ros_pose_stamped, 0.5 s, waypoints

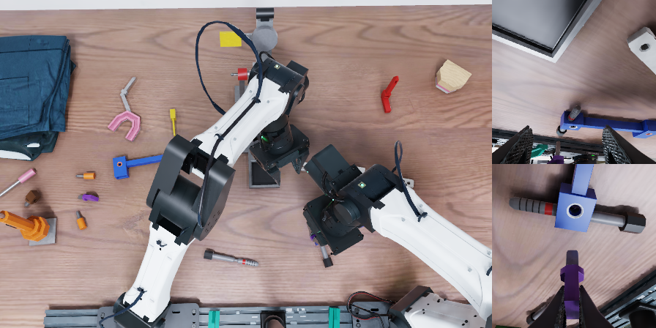R 158 -81 83, -13 23 -96, -88 -48 0, 8. L 286 -30 79, -42 -24 -87, 51 -86 -1, 45. Camera 22 55 891, 33 0 -94, -1 -100 0
right_pose: {position: {x: 0.1582, y: -0.0814, z: 0.0831}, orientation: {x: -0.851, y: 0.507, z: 0.115, w: 0.068}}
right_gripper: {position: 0.0075}
left_pose: {position: {x: 0.2862, y: -0.0300, z: 0.0785}, orientation: {x: 0.933, y: 0.257, z: -0.242, w: 0.061}}
left_gripper: {position: 0.0453}

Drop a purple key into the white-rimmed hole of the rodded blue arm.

right_pose: {position: {x: 0.1661, y: -0.1025, z: 0.0730}, orientation: {x: -0.848, y: 0.509, z: 0.125, w: 0.078}}
right_gripper: {position: 0.0009}
left_pose: {position: {x: 0.2863, y: -0.0301, z: 0.0786}, orientation: {x: 0.933, y: 0.257, z: -0.242, w: 0.062}}
left_gripper: {position: 0.0463}
